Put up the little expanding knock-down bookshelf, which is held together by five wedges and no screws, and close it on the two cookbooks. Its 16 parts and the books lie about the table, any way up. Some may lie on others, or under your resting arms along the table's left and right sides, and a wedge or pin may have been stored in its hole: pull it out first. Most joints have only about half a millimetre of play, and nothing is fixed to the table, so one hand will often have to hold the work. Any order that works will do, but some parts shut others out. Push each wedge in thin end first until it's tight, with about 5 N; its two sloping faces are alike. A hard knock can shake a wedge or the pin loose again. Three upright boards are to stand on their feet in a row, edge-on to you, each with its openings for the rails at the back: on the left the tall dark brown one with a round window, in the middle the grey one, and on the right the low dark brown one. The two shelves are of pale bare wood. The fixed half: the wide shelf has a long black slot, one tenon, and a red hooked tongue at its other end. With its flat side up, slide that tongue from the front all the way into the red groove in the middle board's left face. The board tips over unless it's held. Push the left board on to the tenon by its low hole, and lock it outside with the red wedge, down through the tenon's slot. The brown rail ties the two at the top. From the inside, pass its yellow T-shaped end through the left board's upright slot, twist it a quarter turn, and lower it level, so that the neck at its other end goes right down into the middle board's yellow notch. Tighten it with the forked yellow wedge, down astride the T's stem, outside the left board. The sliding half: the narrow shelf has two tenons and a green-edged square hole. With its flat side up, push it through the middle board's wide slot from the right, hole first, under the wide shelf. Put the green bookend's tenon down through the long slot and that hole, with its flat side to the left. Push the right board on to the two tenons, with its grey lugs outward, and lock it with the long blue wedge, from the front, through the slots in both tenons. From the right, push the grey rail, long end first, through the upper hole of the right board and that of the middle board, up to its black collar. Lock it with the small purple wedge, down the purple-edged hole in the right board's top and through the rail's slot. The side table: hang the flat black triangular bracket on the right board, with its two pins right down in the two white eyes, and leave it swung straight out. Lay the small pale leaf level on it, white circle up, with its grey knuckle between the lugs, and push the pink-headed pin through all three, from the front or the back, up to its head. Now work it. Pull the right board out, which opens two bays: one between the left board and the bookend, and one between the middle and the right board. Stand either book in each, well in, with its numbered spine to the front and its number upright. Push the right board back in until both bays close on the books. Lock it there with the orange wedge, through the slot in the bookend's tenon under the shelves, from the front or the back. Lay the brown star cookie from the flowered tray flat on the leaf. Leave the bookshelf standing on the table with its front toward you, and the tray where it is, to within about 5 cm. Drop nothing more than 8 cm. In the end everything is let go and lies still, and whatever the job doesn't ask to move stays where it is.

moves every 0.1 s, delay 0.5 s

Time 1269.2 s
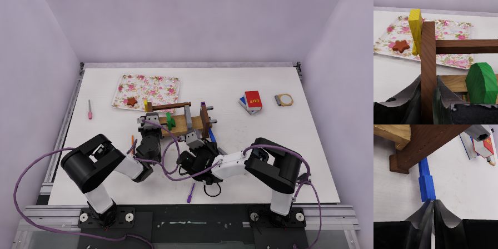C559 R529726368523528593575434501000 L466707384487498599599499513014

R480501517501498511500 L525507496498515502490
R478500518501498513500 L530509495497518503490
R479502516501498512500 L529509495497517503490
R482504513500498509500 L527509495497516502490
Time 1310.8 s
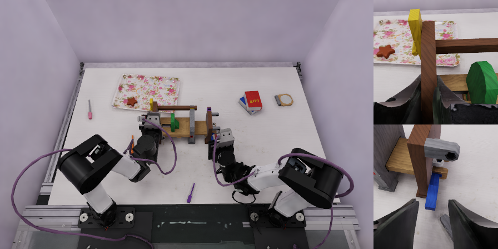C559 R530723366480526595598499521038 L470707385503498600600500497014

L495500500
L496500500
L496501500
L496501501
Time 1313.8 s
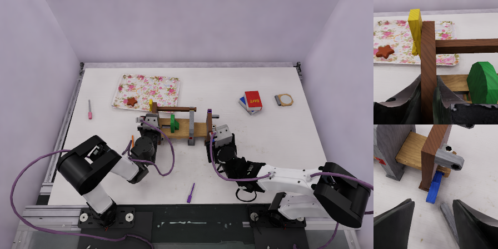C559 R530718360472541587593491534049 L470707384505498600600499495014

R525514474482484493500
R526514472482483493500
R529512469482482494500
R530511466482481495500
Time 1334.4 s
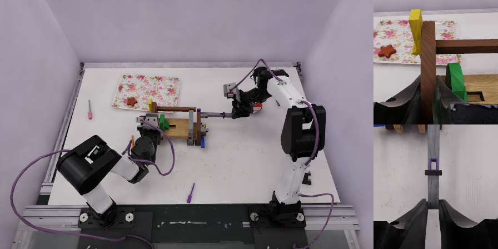C559 R547714392432573501502501600013 L469707384503498600600500497014

R481501500499497503490 L502500499
R479501500499497503490 L502500499
R477501500499497503490 L502500499
R480501500499497502490 L503500500
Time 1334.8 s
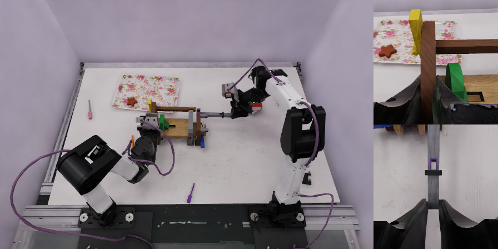C559 R546714392433574501503501600013 L469707384503498600600500497014

R484502500499498502490 L504500500
R485501500499498503490 L504500500
R485501500499498503490 L504500500
R485501500499498504490 L504500500
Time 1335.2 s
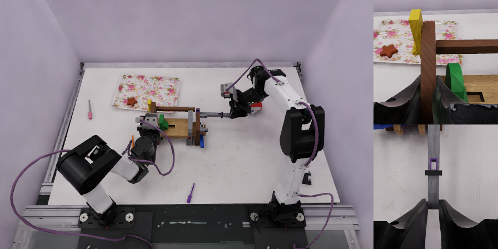C559 R545714392434575501503501600013 L468707384502498600600500498014

R485501500499498504490 L503500500
R485501500499497504490 L503500500
R485501500499497504490 L503500500
R485501500499497504490 L503500500
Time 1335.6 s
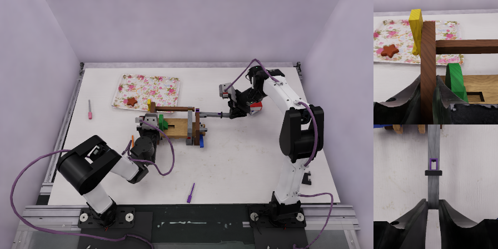C559 R545714392436576502503501600012 L468707385502498600600500498014

R485501500499498504490 L503500500
R485501500499498504490 L502500500
R485501500499498504490 L502500500
R485501500499497504490 L502500500
R485501500499497504490 L502500500
R485501500499497504490 L503500500
R485501500499497504490 L502500500
R485501500499497504490 L502500500
R489501499499497503490
R493501498499496502490
R493501498499496502490
R496500499499496501490
R498500501500496501490
R499500501500496501490
R501500501500497501490
R504499501500497501490
R504499502500497501490
R504499501500497501490
R504500501
R504500502
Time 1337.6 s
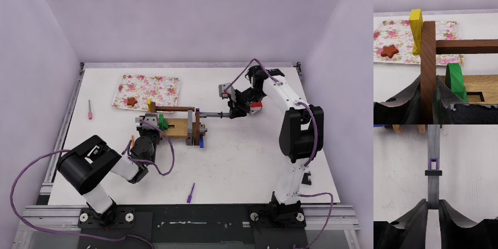C559 R545714392436577501503500600012 L468707385502498600600500498014

R504500502
R504500502
R503500501
hold
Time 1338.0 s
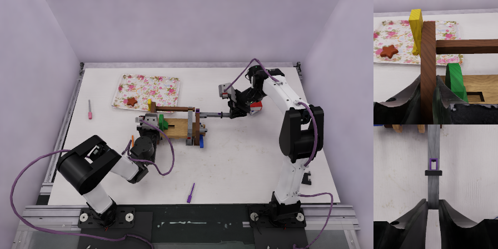C559 R545714392436577501502500600012 L468707385503498600600501497014

hold
hold
hold
hold
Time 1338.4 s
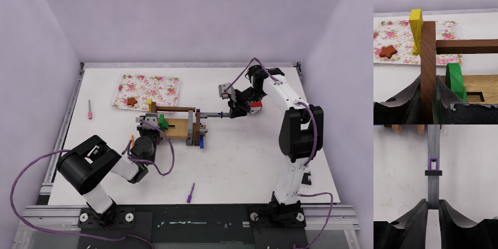C559 R545713392437577500500499600012 L469707385503498600600501497014

hold
hold
hold
R495499499499501502490
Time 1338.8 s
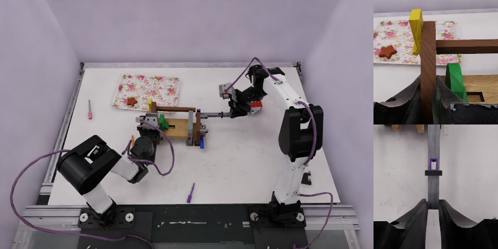C559 R545714392436577500499499600012 L469707385504498600600501496014

R491499499499502504490
R490498498499502504490
R489498497499502504490
R489498497499502504490
R489498497500502503490
R488499497500501503490
R487500497500501503490
R487499498501501503490
R486500498500501503490
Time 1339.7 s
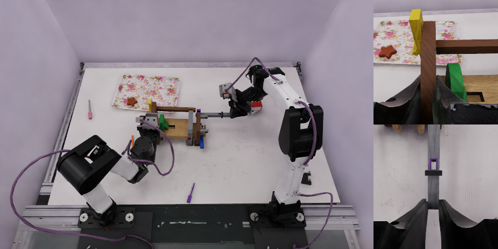C559 R545714392436577500500500600012 L469707385504498600600501496014

R485500498
R484499498
R483498498
R482498498
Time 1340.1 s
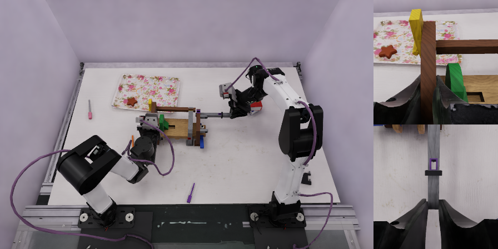C559 R545714392435576499500501600012 L469707384503498600600500497014

R481498497
R481498497
R484500497500500502490
R487501497500501500490
R489502498
R489502497
R489502497
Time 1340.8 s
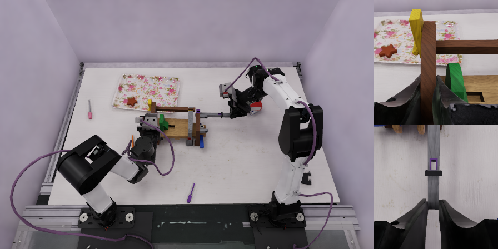C559 R545714392435576500501501600013 L469707384503498600600500497014

R489502497
R489502498
R489502497
R490502497
R490502498
R490502498
R489502498
R490502498
R490502498
R490502498
R490502498
R490502498
R490502498
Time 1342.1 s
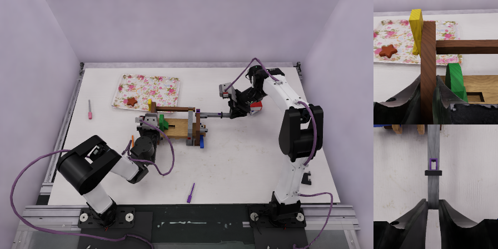C559 R545714392435576500502501600013 L468707384503498600600500497014

R493502497
R496501497
R496501497
R499501497
R502501497500499501490
R502501497
R502501497
R501501498
R501501499
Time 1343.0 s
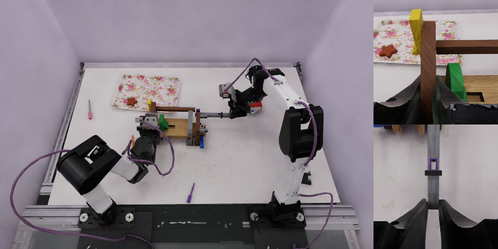C559 R545714391435576500502501600013 L468707384503498600600500497014

R501500498
R501500499
hold
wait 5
R494497499500499502490
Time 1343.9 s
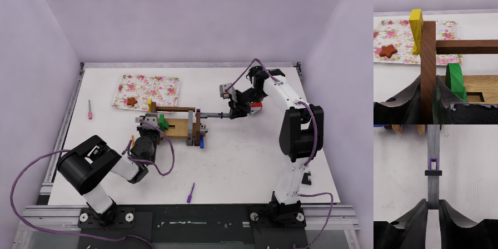C559 R545714391435576500502501600013 L468707384503498600600500497014

R488495499500498504490
R487494499500498504490
R486494499500498504490
R485494498500498504490
R484495498500498504490
R483495498500498504490
R482496498500498504490
R481497498500498504490
R480497499500498504490
R479496499500498504490
R478496498499498504490
R477495498499498504490
R476494498499498504490
R476495498499498504490
R475495497500498504490
R478497498499498502490
R481498498499499501490
R484499498
R487500498499500499490
R487500498
R487500498
R487501498
R487501498
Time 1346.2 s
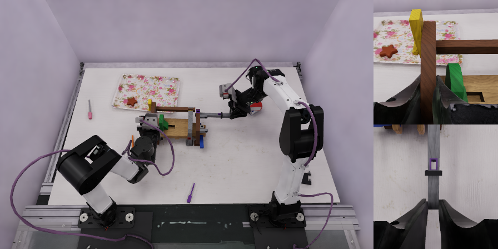C559 R545714391435576500502501600013 L468707384503498600600500497014

R487501498
R487501498
R487501498
R487501498
R487501498
R487501498
R487501498
R487501498
R487501498
R487501498
R490501499 L500500500500500500517
R493501499 L500500500500500500517
R496501499 L500500500500500500516
R499501501
R500501501
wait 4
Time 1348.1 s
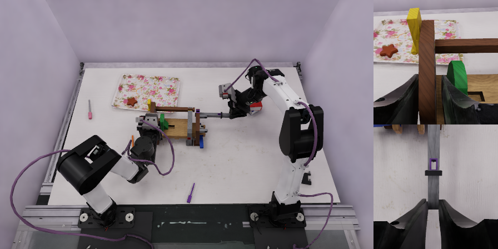C559 R545714391435576501502501600012 L468708385503498600600501497028

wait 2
L500498502
L500497503499500498500
L500497503
L500497503
L500497503
L500497503
L501497503
L502497502
L502497502
L502497501
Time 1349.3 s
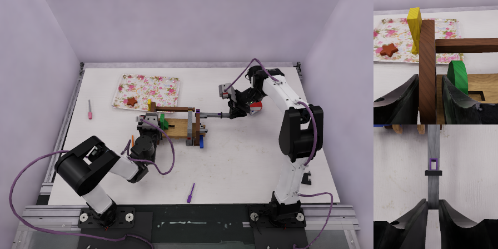C559 R545714391435576500501501600012 L468708385503499600600501497029

L502497501
L502497501
L502497501
L502497501
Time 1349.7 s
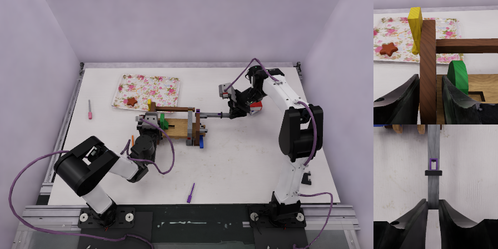C559 R545714391435576500501501600012 L468708385502500600600500498029

L502497501
L502497501
L501497500501500499471
L501497500501500499471
L498499499501499500482
L500499498501500500487
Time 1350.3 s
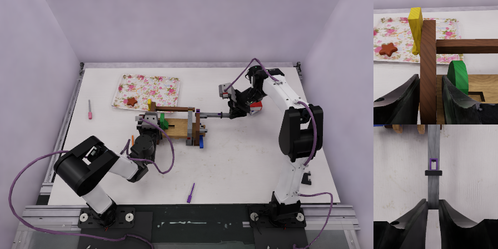C559 R545714391435576500501501600012 L468708385503500600600500497029

L499499499501500500487
L499499499501500500487
L500499498
L499499499
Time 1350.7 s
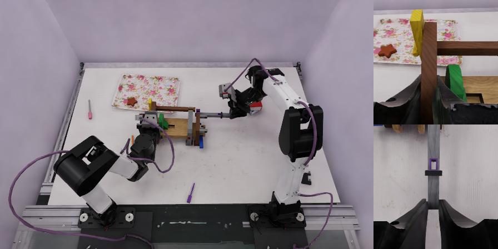C559 R545714391436576500502501600012 L468707386503500600600499497014

L499500499
hold
hold
hold
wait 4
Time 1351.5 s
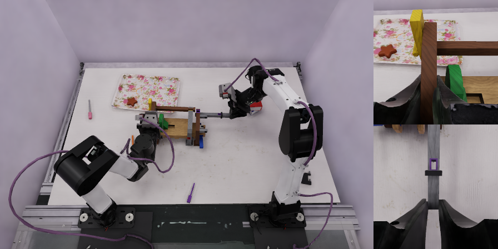C559 R545714391436576500502501600012 L468707386503499600600499497014

R494497498500500502490
R489494497500500504490
R488494496500500504490
R487493496500500504490
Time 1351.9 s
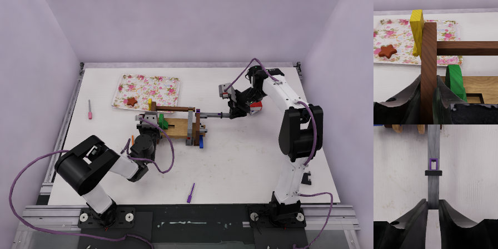C559 R545714392436576500501501600012 L468707386503499600600499497014

R486493495500500504490
R485494494500500504490
R485495494500500504490
R484495494500500504490
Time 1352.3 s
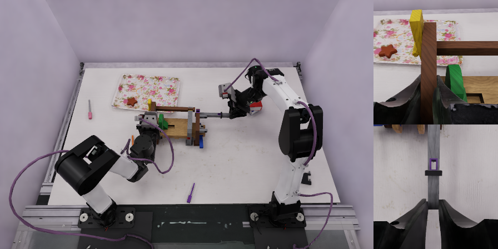C559 R545714392436576500501501600012 L468708385503499600600499497014

R483496494500499504490 L502499500
R482496495500499504490
R482496495499499504490 L502499500
R481495496499499504490 L502499500
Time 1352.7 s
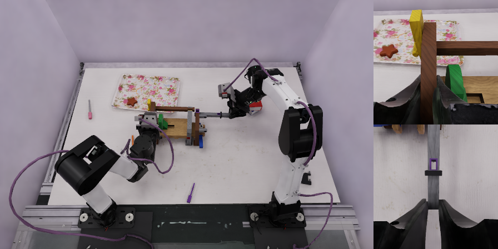C559 R544714392435576500502501600013 L468707385502499600600499498014

R480494496500499504490 L503499500
R479494496500499504490 L503499500
R479494495500499504490 L503500500
R479495494500499504490 L503500500
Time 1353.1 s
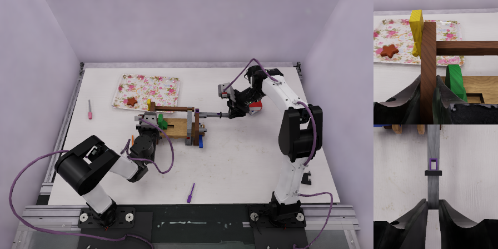C559 R544714392435576501502501600013 L468707385502499600600500498014

R482496494500499503490 L503499500
R485497494499499502490 L504500500
R488498495499500501490 L504500500
R491499495499500499490 L504500500
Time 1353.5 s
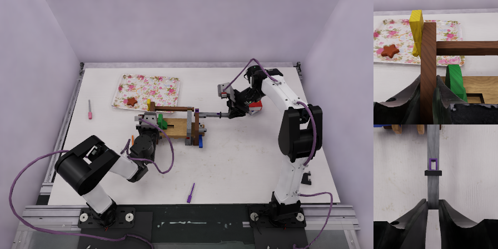C559 R544714392436576501502501600012 L467707385502499600600500498014

R491499495 L504500500
R491499495 L504500500
R491499495 L504500500
R491499495 L504499500
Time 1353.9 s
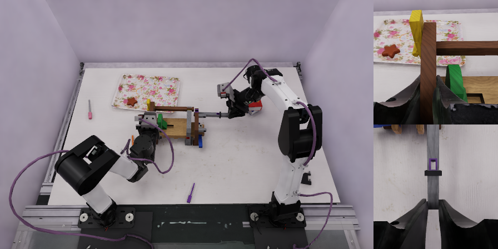C559 R544714392436577501503501600012 L467707385501499600600500499014

R491499495 L504500500
R491499495 L504500500
R491499495 L504500500
R491499495 L504499500
R491499495 L504500500
R491499495 L504500500
R491499495 L503500500
R491499495 L503500500
R491499495 L503500500
R491499495 L503500500
R494499495 L503500500
R497499494 L503500500
R498499494 L503500500
R501499494 L503500500
R504498494500501499490 L503500500
R505498495 L503500500
R505498495 L503500500
R505498494 L503500500
R505498494 L503500500
R505498494 L503500500
R505498494 L503500500
R505498494 L503500500
R505498494 L503500500
R505498494 L503500500
R505498494 L503500500
R505498494 L503500500
R505498494 L503500500
R505498494 L503500500
R505498494 L503500500
R498496495500499502490 L503500500
R492494495500498504490 L503500500
R491494497500498504490 L503500500
R490494498501497504490 L503500500
R489494499501497504490 L503500500
R489494500501497504490 L503500500
R487494500501497504490 L503500500
R486493499501497504490 L503500500
R485493499501497504490 L503500500
R484494498501497504490 L503500500
R483495498501497504490 L503500500
R482495498501497504490 L503500500
R481496498501497504490 L503500500
R480496499501497504490 L503500500
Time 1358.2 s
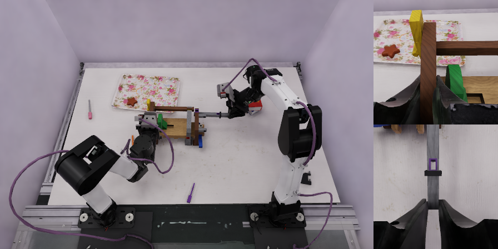C559 R543714392437577501503502600012 L467707385501499600600500499014

R479496499501497504490 L503499500
R478495500501497504490 L503500500
R477494500501497504490 L503500500
R475494500501497504490 L503500500
R475495499501497505490 L503500500
R475496499501497505490 L504500500
R478497499501498504490 L504500500
R481498499501498503490 L504500500
R484499499501499502490 L504499500
R487500500500499501490 L504500500
R487500500 L504500500
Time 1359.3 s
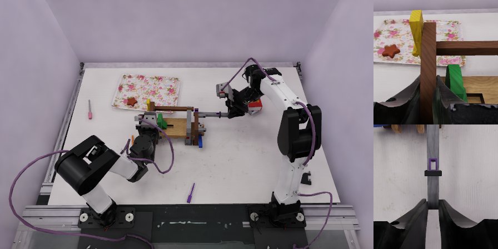C559 R543714392437578501503502600012 L467707385501499600600500499014

R487500500 L504500500
R487500500 L504500500
R487500500 L504500500
R487500499 L504500500
R487500500 L504500500
R487500500 L504500500
R487500500 L504500500
R487500500 L504499500
R487500500 L504500500
R487500500 L504500500
R487500500 L504500500
R487500500 L504500500
R487500500 L504500500
R490500499 L504500500
R493500498 L504500500
R494500498 L504500500
R497500498 L504500500
R500500498499498501490 L504500500
R501500499 L504500500
L504500500
L504500500
L504500500
L504500500
L503500500
L503499500
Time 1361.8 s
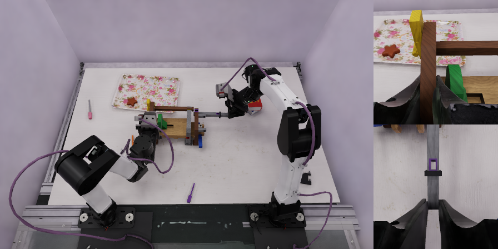C559 R543714392438579500503502600012 L467707385501499600600500499014

L504500500
L504500500
L503500500
L503500500
L503500500
L504500500
L504499500
R494497499501498503490 L503500500
R487495499501497504490 L503500500
R486494499501497504490 L503500500
R485494498501497504490 L503500500
R485494497501497504490 L504500500
R484495497501497504490 L503500500
R483496496501497504490 L503500500
R482497496501497504490 L503500500
R481497497501497504490 L503500500
R480497497501497504490 L503500500
R479496498501497504490 L503500500
R478496498500497504490 L503500500
R477495498501497504490 L503500500
R476494498501497504490 L503500500
R475495498501497505490 L504500500
R475496497501497505490 L504500500
R478497497500497504490 L503500500
R481498497500498503490 L503500500
R484499498500498502490 L503500500
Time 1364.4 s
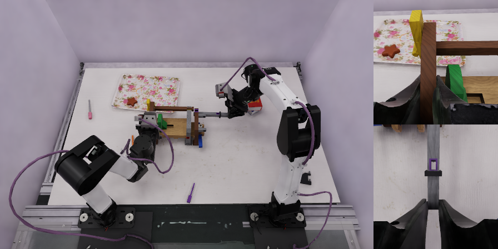C559 R543714392439579500503502600012 L467707385501499600600500499014

R486500498500499501490 L504500500
R487500498 L504500500
R486500498 L503500500
R486500498 L503500500
R486500498 L503500500
R486500498 L504500500
R486500498 L504500500
R486500498 L503500500
R486500498 L504500500
R486500498 L503500500
R486500498 L504500500
